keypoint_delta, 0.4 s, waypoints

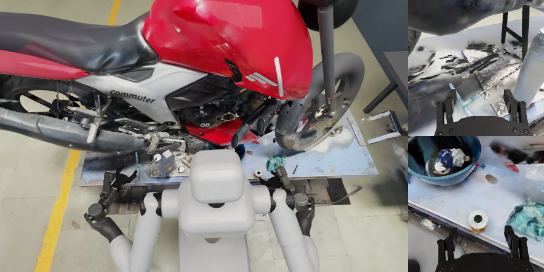R 324 1192 421, -38 57 72, 88 -1 47, 72. L -426 1119 434, 32 28 91, 94 3 -34, 72. Camera 1308, -2 87 50, 100 2 0

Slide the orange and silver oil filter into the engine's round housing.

R475566540495501497503501502
